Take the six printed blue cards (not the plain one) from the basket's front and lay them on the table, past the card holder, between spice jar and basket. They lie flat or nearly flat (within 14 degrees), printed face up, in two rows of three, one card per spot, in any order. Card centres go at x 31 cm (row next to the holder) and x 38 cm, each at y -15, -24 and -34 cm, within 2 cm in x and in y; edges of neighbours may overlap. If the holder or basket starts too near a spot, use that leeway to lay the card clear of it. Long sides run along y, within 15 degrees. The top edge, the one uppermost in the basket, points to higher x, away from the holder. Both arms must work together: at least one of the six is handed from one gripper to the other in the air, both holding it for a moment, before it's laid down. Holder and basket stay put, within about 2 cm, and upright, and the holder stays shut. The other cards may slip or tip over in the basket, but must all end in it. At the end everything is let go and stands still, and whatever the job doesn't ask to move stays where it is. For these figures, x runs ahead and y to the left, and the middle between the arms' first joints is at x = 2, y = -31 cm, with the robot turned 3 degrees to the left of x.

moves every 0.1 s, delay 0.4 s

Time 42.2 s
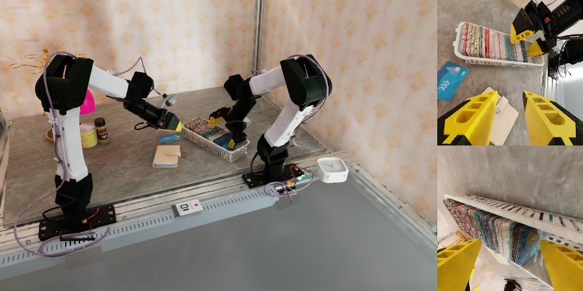C532 R503661529457587522565547441090 L465646519573563526558463427037

R499498500 L535473516513484488500
L536478519511486490500
L529485518509489492500
R499498500 L525496521507491495500
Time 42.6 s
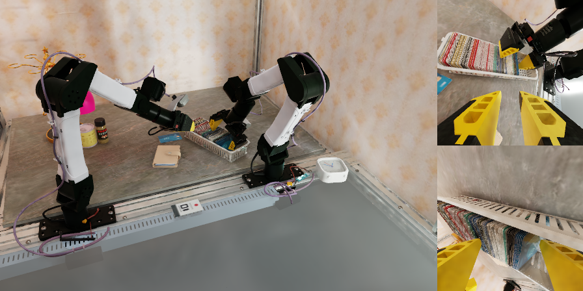C532 R503663528459589520566544440090 L477645517575555537562461432028

L522498525507492496500
L517491525508493495500
L517494520508494496500
L516494516508495496500
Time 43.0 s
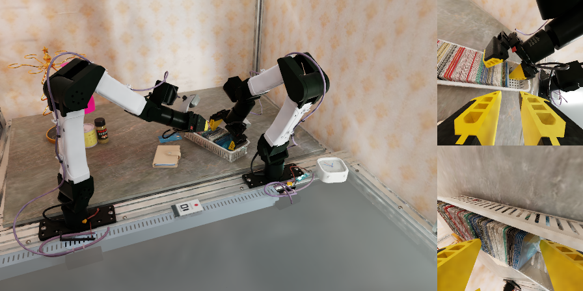C532 R503663528459589520566544440090 L488644516576550543564460434028

L515492516508495496500
L514493515508495496500
L513492515508495496500
L511489515508495495500
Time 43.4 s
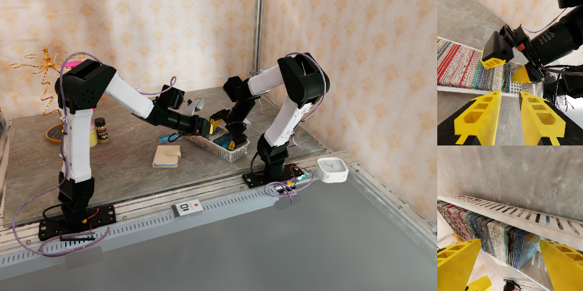C532 R503663529458589520566545440090 L491649519574550544565460436028

L511489515508495495500
L511489515508495496500
L512491514508495496500
L510489513507495496500
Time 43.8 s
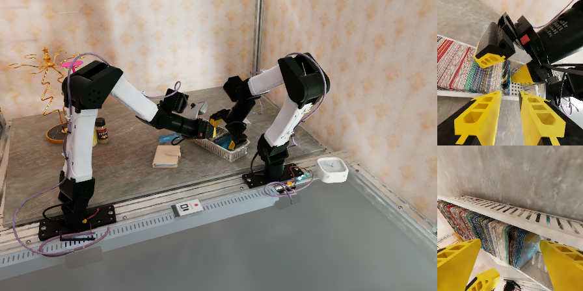C532 R503663529458589521566545440090 L494652519574551544565460436028

L507489512507496497500
L504489511506496497500
L504490511506496498500
L504490511506496498500
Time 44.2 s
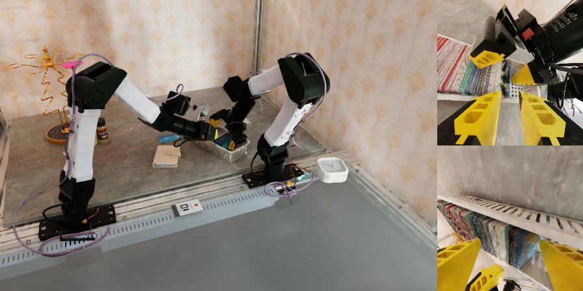C532 R503663529458589521566545440090 L495654519574550544565460436028

L503490511506496498500
L503490511506496498500
L504490511506496498500
L503490511506496498500
L503490511506496498500
L503490511506496498500
L503490511506496498500
L503490511506496498500
L504490510506496498500
L504491508505497498500
L503493506503498498500
L503495504
L503496503
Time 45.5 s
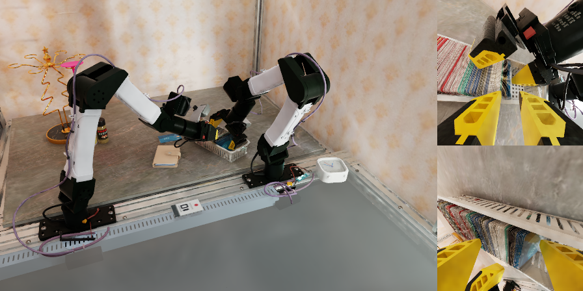C532 R503663529458589521566545440090 L495654520574550546566461436028

L502497503
L502497502
L502497502
L502497502
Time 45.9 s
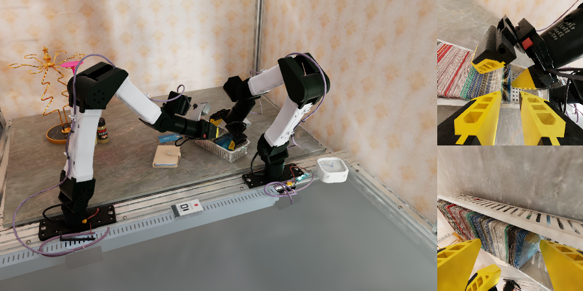C532 R503663529458588521566545440090 L496653521574548548567462436028

L502497502
L502497502
L502498502
L502498501
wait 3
R500499500500500500482 L501504499500501501495
R500498500501500500482 L502509497499501501495
R499494501503500502486 L502512496498501502493
R498489503505500503495 L502512496498501502495
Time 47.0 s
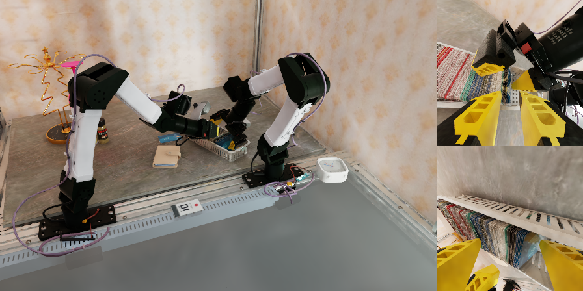C532 R503663529458588520566545440090 L496652522574547549567462436027

R497488505506500503493 L501509496
R497488505505500503500 L500507497
R497490505505500503493 L499505498
R497489506505500503495 L499504499
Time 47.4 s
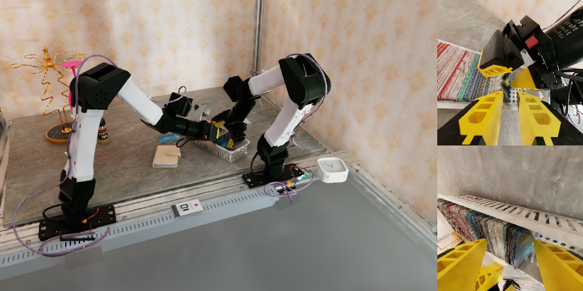C532 R503662528458588521566546441070 L497654521574548548567462436021

R497488506506500503492 L498504498
R497488507506500503494 L498504498
R496488507506500504490 L498504498
R496488507506500504493 L498504498
